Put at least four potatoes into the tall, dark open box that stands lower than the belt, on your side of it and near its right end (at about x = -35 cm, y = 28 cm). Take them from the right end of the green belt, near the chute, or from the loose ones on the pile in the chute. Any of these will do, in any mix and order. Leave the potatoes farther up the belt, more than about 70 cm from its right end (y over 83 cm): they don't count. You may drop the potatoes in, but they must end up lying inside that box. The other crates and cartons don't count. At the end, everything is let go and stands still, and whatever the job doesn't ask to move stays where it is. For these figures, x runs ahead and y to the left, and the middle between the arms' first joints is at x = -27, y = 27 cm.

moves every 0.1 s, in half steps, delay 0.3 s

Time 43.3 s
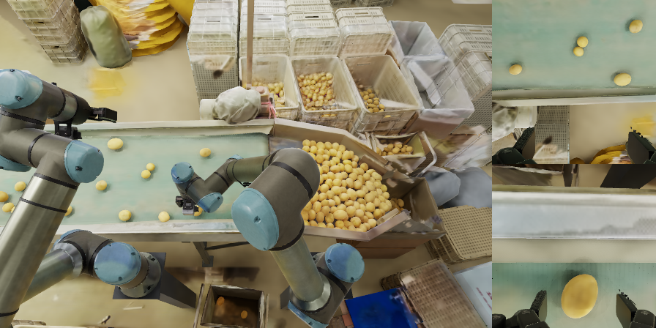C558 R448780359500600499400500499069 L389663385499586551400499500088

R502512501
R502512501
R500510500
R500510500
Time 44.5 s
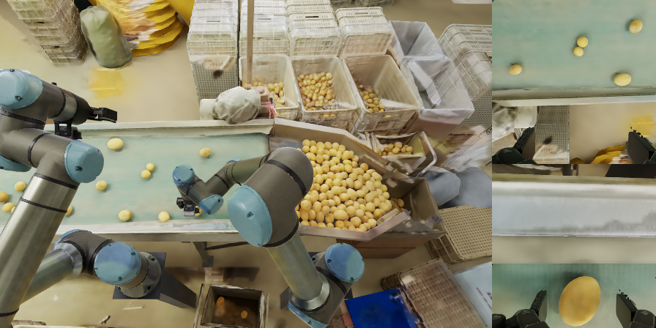C558 R448785360500600499400500499069 L389663385499586551400499500088

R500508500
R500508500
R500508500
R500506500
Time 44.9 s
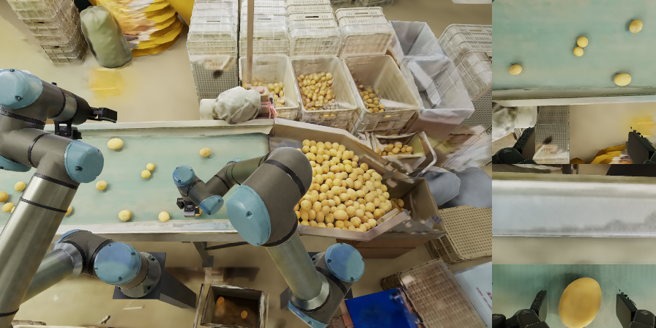C558 R448786360500600499400500499069 L389663385499586551400499500088

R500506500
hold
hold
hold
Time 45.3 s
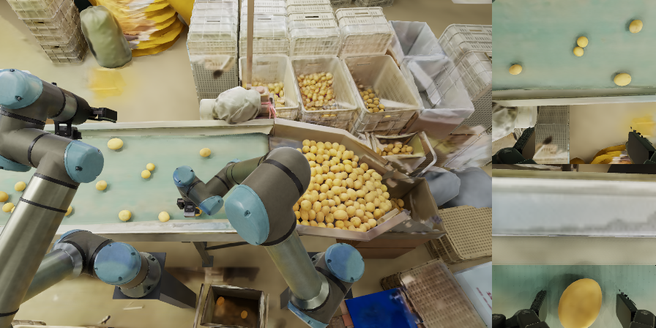C558 R448787360500600499400500499069 L389663385499586551400499500088

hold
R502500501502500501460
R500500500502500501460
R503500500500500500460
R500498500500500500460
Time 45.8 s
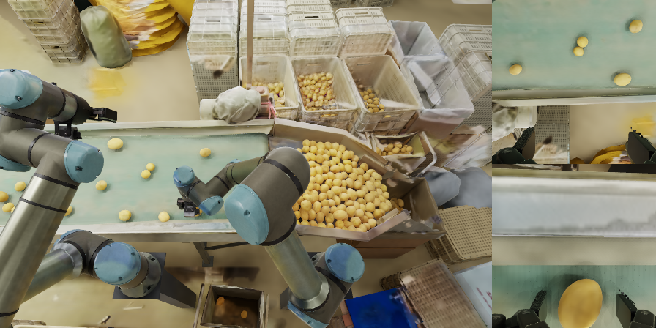C558 R448787360500600499400500499068 L389663385499586551400499500088

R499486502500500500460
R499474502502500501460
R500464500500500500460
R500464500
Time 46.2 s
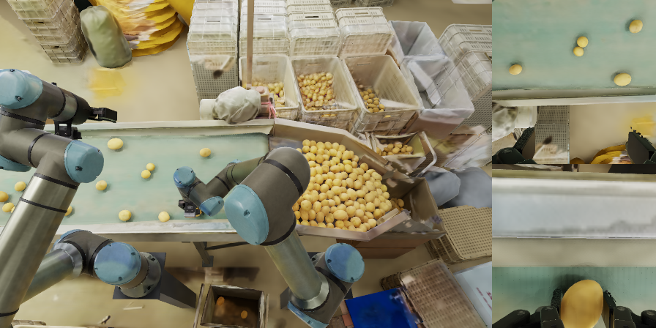C558 R448787359500600499400500499040 L389663385499586551400499500088

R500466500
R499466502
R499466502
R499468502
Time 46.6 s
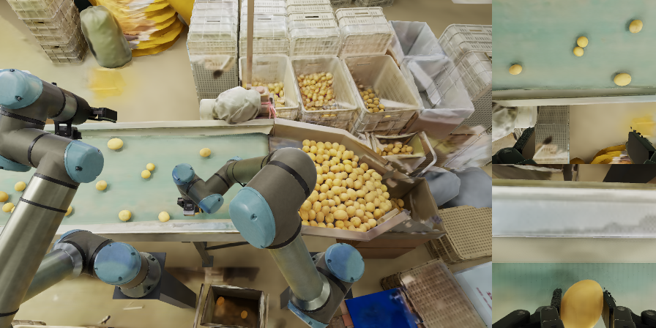C558 R448782359500600499400500499040 L389663385499586551400499500088

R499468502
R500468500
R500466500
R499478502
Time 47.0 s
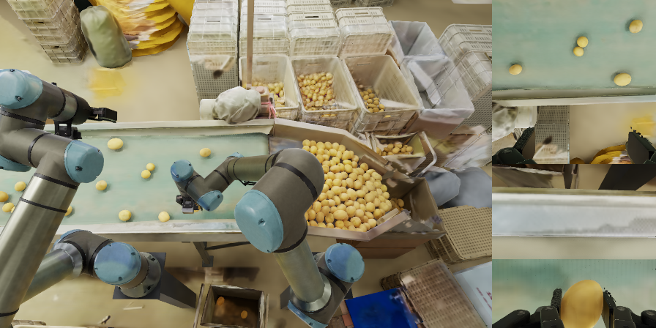C558 R448776360500600499400500499040 L389663385499586551400499500088

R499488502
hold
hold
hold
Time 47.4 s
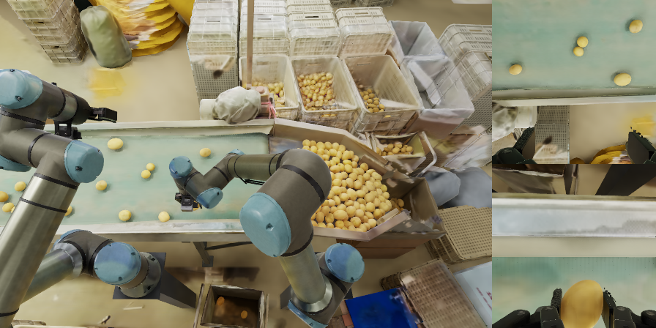C558 R448771360500600500400500499040 L389663385499586551400499500088

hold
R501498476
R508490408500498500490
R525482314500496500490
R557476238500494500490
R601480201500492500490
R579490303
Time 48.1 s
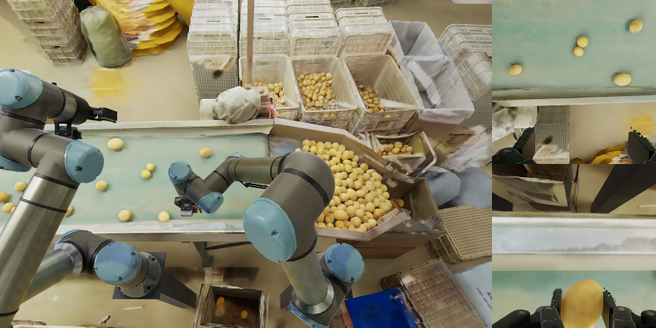C558 R449770350500600500400500498040 L389663385499586551400499500088

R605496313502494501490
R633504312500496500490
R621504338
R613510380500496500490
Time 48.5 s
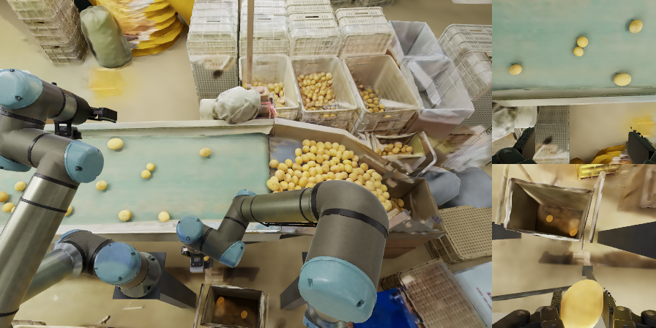C558 R463767306500600500400500494040 L389663385499586551400499500088

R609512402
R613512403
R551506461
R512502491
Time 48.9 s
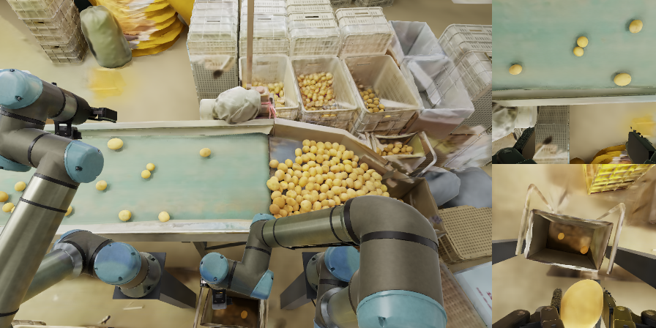C558 R485768278500600500400500492040 L389663385499586551400499500088

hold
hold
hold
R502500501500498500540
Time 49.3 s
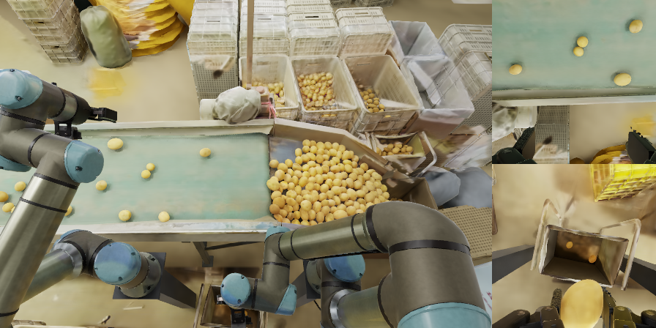C558 R495769270500600500400500491040 L389663385499586551400499500088

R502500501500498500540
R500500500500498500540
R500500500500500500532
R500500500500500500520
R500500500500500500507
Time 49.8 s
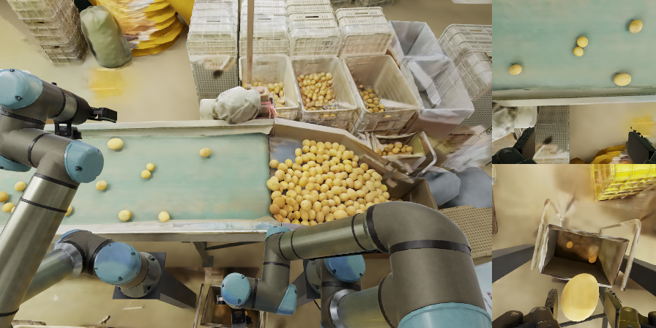C558 R495769270500600500400500490055 L389663385499586551400499500088

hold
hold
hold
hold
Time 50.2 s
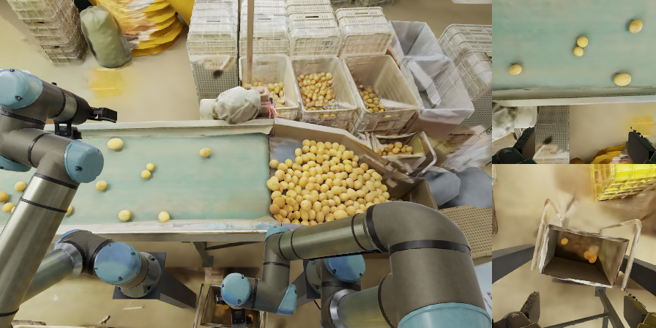C558 R495769270500600500400500490081 L389663385499586551400499500088

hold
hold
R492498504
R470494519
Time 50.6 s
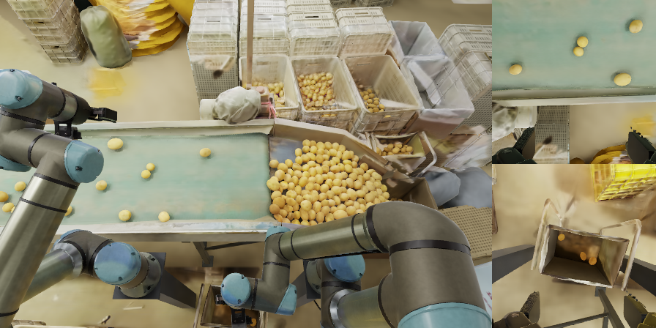C558 R495769270500600500400500490081 L389663385499586551400499500088

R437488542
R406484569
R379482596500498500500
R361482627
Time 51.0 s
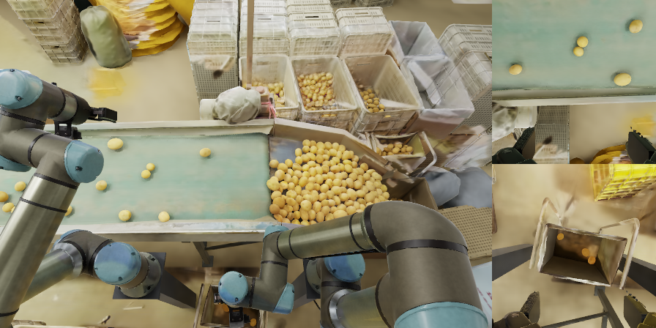C558 R492768272500600500400500490081 L389663385499586551400499500088

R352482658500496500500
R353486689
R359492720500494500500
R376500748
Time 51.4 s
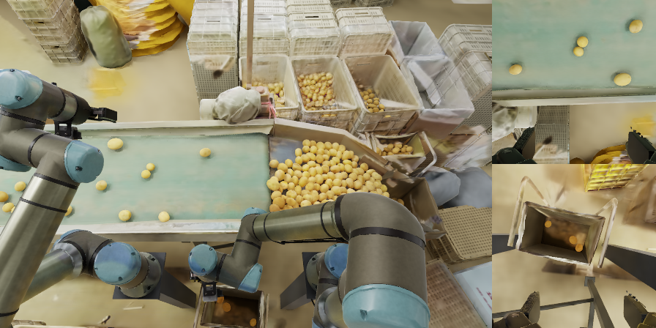C558 R470765291500600500401500489081 L389663385499586551400499500088

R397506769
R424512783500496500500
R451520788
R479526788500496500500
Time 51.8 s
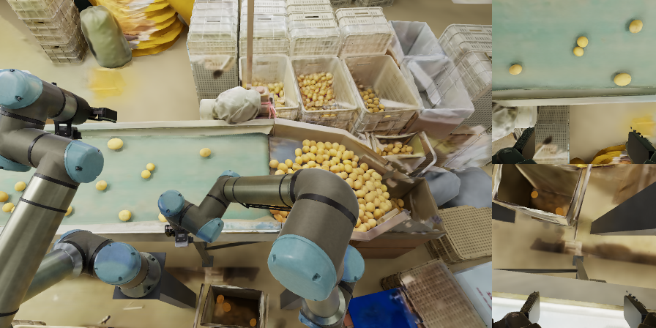C558 R445763331500600500401500486081 L389663385499586551400499500088

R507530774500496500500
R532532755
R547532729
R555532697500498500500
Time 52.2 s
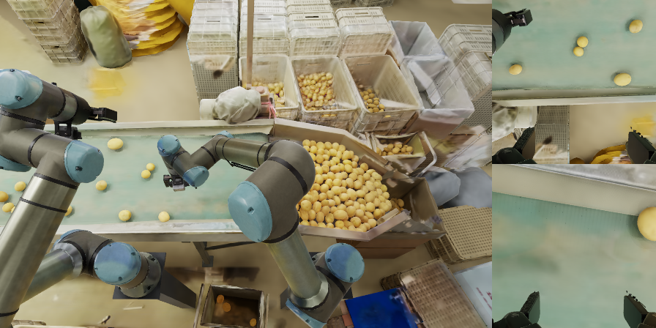C558 R437767384500600500401500484081 L389663385499586551400499500088

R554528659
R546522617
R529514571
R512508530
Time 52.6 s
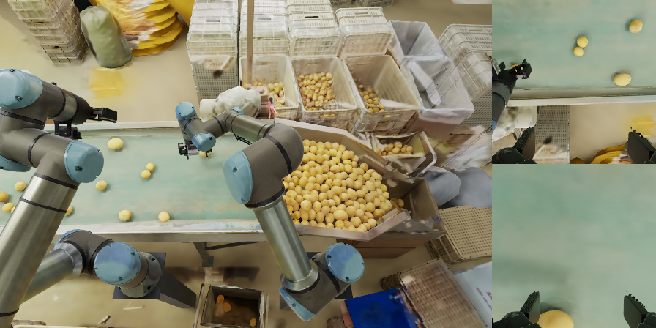C558 R445772424500600500402500482081 L389663385499586551400499500088

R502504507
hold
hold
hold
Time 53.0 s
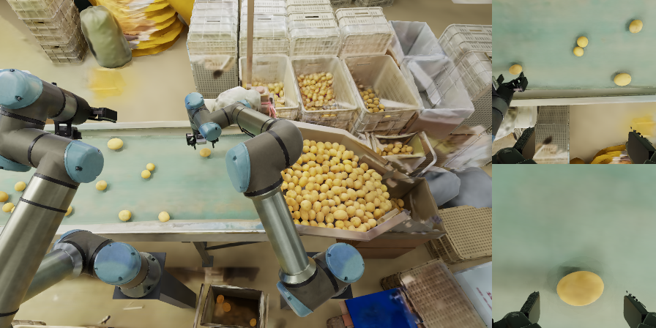C558 R450775437500600500402500482081 L389663385499586551400499500088

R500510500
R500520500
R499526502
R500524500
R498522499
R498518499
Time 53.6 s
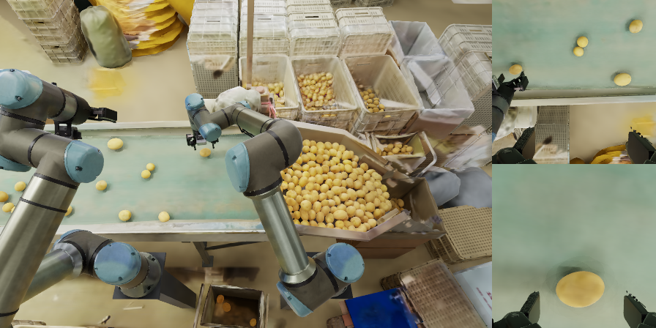C558 R449777437500600500402500482081 L389663385499586551400499500088

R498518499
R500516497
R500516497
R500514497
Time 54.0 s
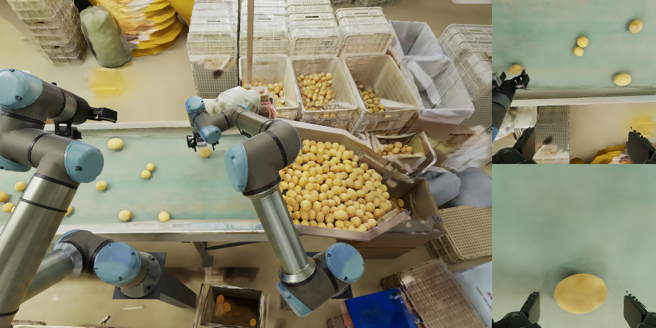C558 R449780437500600500402500482081 L389663385499586551400499500088

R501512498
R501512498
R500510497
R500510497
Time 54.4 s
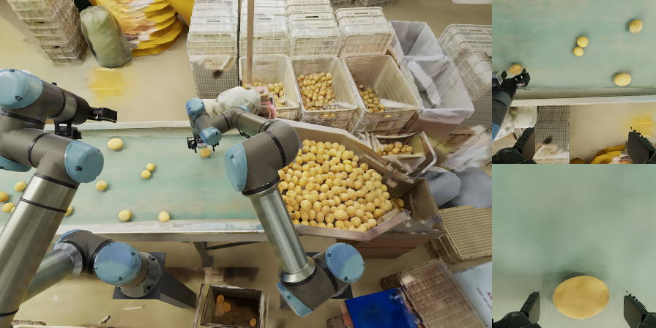C558 R449783437500600500402500482081 L389663385499586551400499500088

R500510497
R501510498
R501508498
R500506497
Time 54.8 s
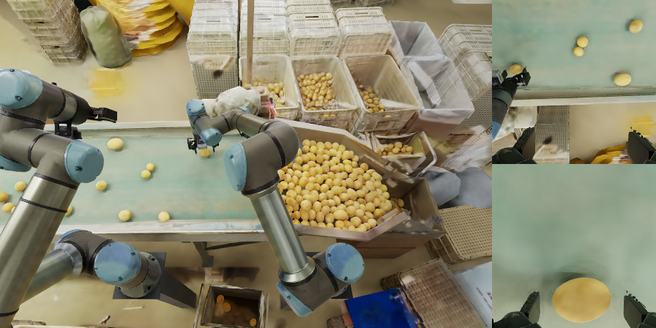C558 R449784437500600500402500482081 L389663385499586551400499500088

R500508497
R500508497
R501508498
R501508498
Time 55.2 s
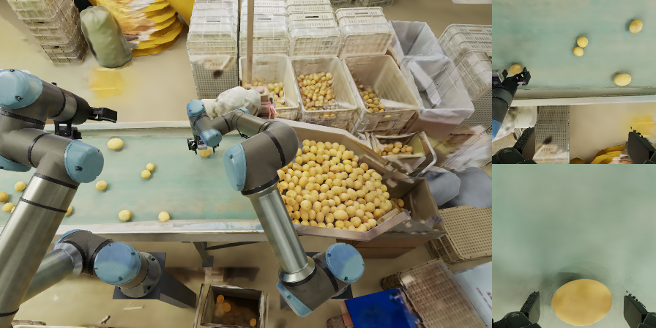C558 R449785437500600500402500482081 L389663385499586551400499500088

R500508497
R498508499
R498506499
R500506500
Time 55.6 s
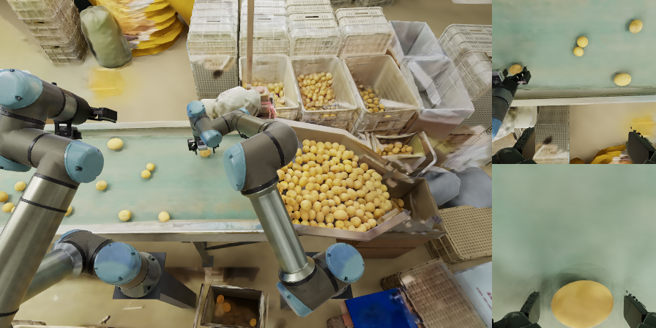C558 R449786437500600500402500482081 L389663385499586551400499500088

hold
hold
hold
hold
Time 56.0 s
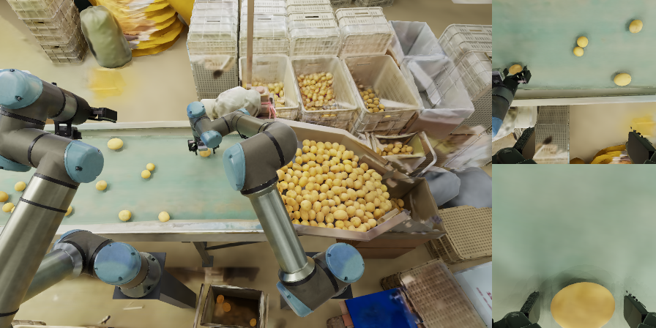C558 R449787437500600500402500482081 L389663385499586551400499500088

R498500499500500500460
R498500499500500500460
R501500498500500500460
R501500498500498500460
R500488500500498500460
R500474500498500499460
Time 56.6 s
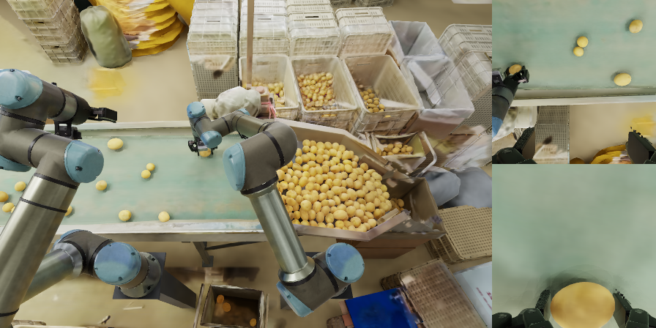C558 R449787437500600500402500482059 L389663385499586551400499500088

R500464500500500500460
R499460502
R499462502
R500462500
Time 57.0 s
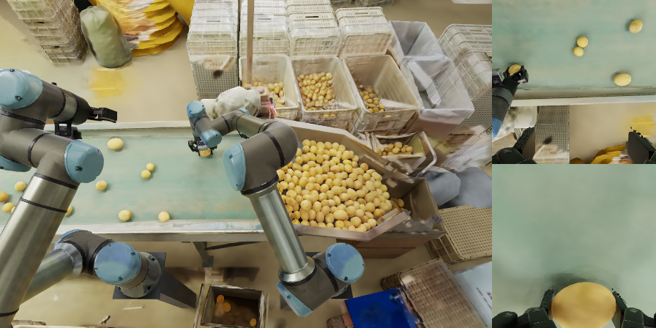C558 R449786437500600499402500481056 L389663385499586551400499500088

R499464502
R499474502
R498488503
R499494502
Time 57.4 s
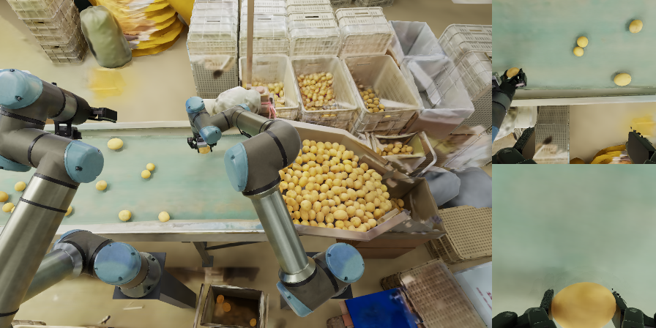C558 R450779437500600500402500481056 L389663385499586551400499500088

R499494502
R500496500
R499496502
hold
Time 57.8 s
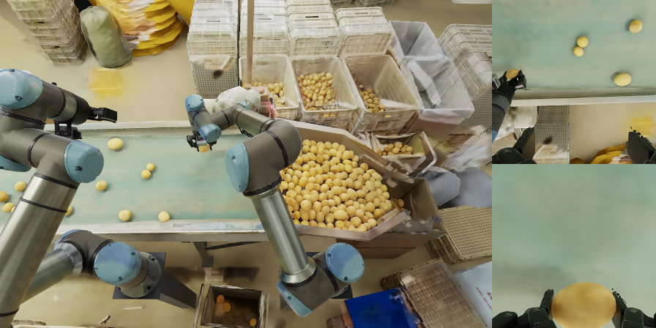C558 R449778437500600500402500481056 L389663385499586551400499500088

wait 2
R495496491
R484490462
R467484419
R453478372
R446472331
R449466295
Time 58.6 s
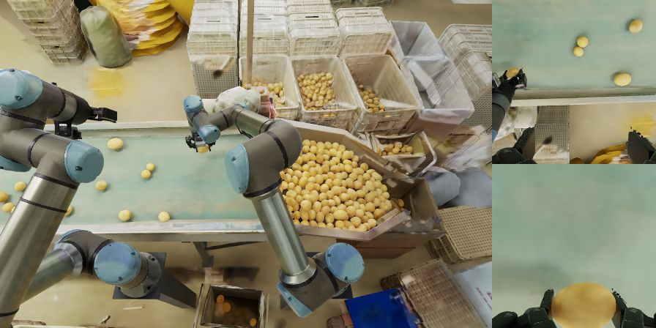C558 R447776433500600500402500481056 L389663385499586551400499500088

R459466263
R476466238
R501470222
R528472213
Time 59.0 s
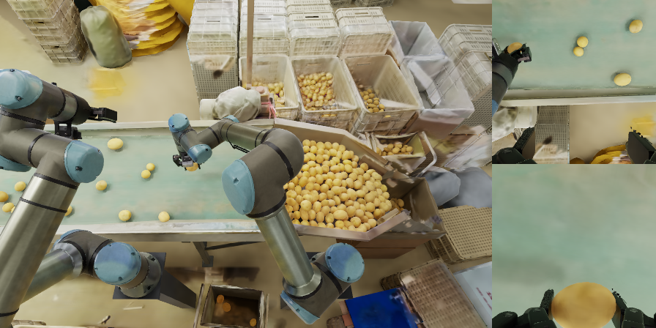C558 R438771401500600500402500481056 L389663385499586551400499500088

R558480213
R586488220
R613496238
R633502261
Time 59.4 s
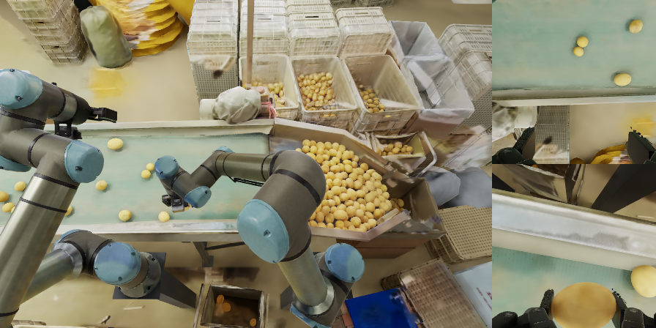C558 R439765350500600500402500481056 L389663385499586551400499500088

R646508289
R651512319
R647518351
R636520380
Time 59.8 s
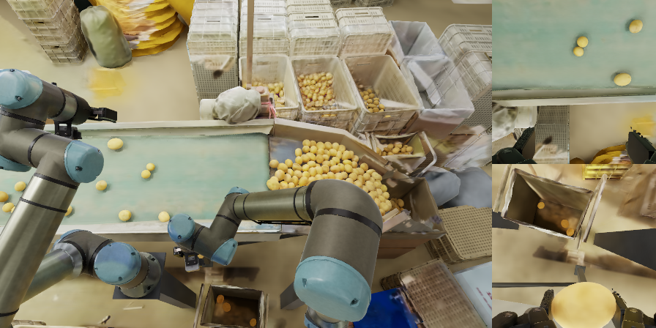C558 R460764303500600500402500481056 L389663385499586551400499500088

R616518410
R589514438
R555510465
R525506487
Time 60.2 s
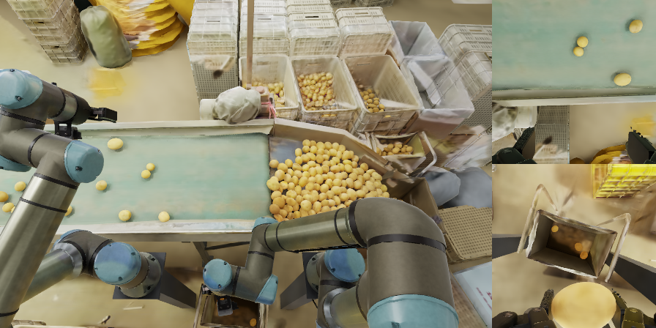C558 R486767276500600500402500481056 L389663385499586551400499500088

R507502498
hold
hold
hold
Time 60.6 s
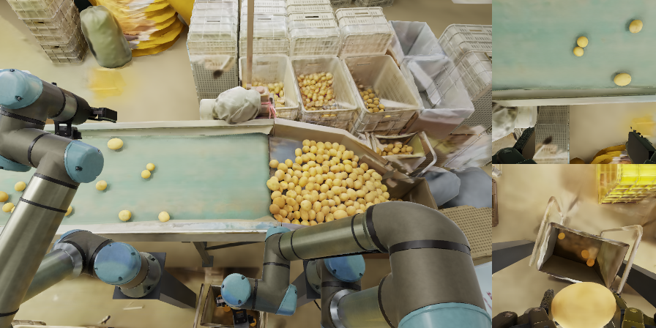C558 R495769270499600500402499481056 L389663385499586551400499500088

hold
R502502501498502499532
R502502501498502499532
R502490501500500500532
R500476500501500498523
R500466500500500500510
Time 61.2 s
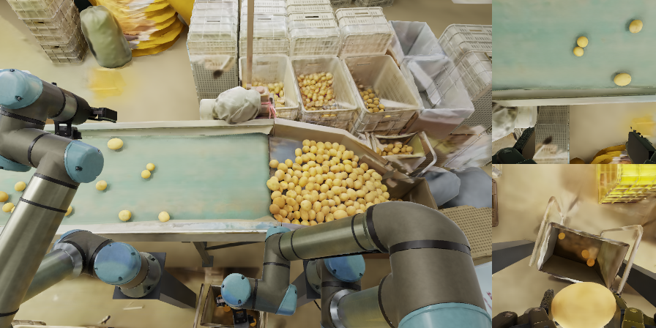C558 R495769270500600500402500482060 L389663385499586551400499500088

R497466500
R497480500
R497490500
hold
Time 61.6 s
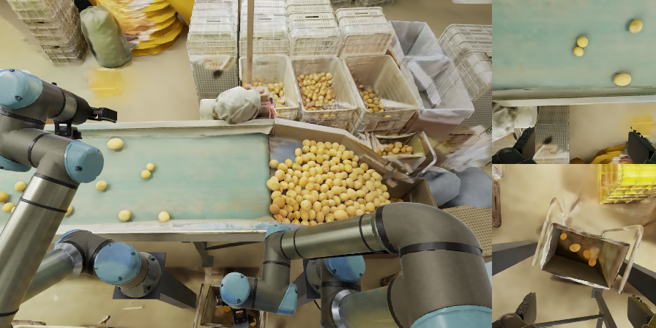C558 R496765270500600500402500482087 L389663385499586551400499500088

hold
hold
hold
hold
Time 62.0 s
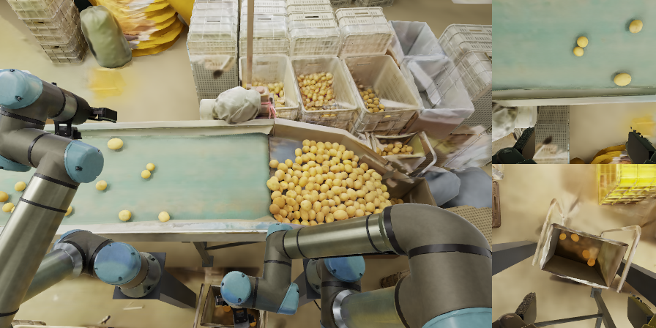C558 R496763270500600500402500482087 L389663385499586551400499500088

hold
hold
hold
hold
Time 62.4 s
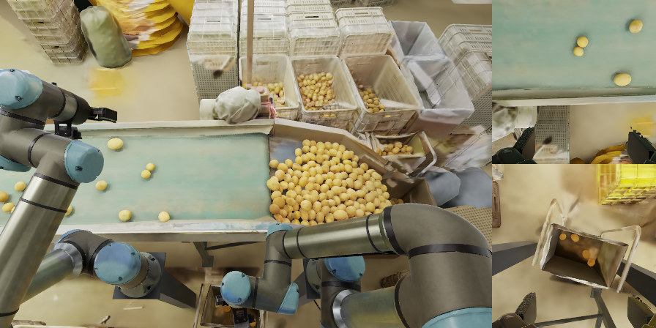C558 R496763270500600500402500482087 L389663385499586551400499500088

hold
hold
hold
hold
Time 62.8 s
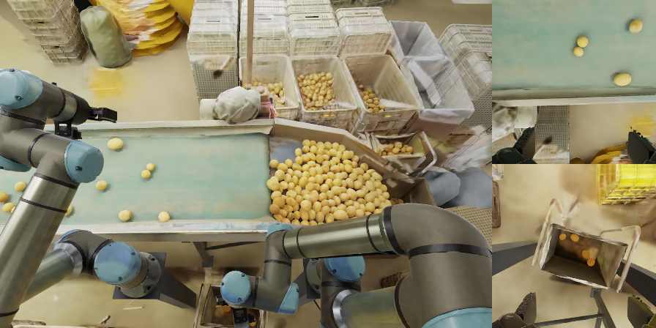C558 R495763270500600500402500482087 L389663385499586551400499500088

hold
hold
hold
hold
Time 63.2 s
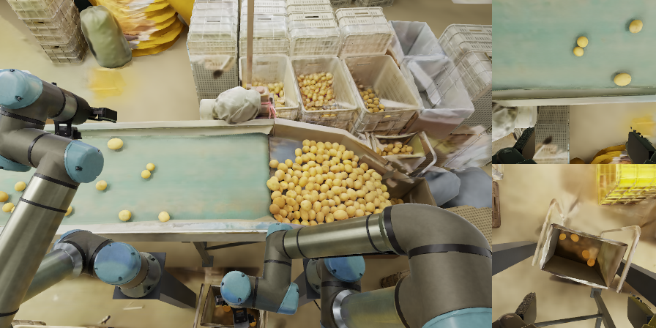C558 R495763270500600500402500482087 L389663385499586551400499500088

done
